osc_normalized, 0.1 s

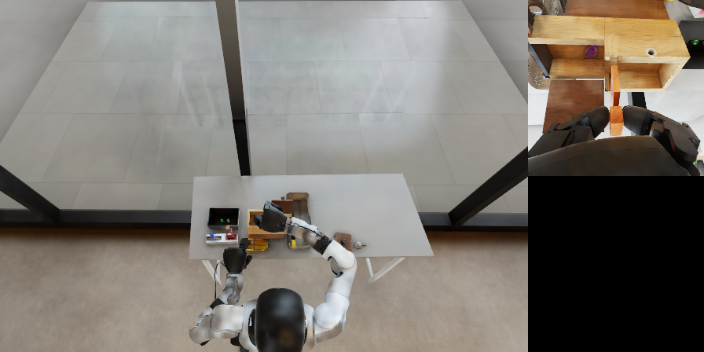R 377 43 186, 65 11 -75, -11 99 4, 11, tips -18 90 121, -16 108 113, -53 60 56. L 280 111 57, 62 -38 -68, 74 0 67, 49, tips 5 53 129, 5 111 133, 42 40 59. Camera -97 22 1204, 53 4 -85, 5 -100 -1

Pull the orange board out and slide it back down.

[-0.008, 0.004, 0.002, 0.000, 0.000, 0.000, 1.00, 0.000, 0.000, 0.000, 0.000, 0.000, 0.000, 0.000, 0.000, 0.000, 0.000, 0.000, 0.000, 0.000, 0.000, 0.000, -0.19, 0.000, 0.000, 0.000, 0.000, 0.000, 0.000, 0.000, 0.000, 0.000]
